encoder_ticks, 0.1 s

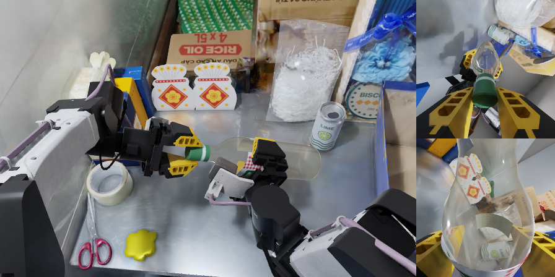R joints 43 105 29 70 32 -61, 365 -6 134, 98 20 -9, 17 -42 89, 74. L joints 4 98 71 -56 66 -41, 330 100 192, 12 -91 -40, 58 -27 77, 32. Camera 0 11 696, 58 10 -81, 7 -99 -8
2539,3239,2373,2845,2409,1358,74,2093,3162,2855,1414,2804,1585,32

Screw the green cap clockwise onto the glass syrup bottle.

2539,3236,2373,2847,2415,1353,33,2109,3172,2887,1369,2807,1640,0
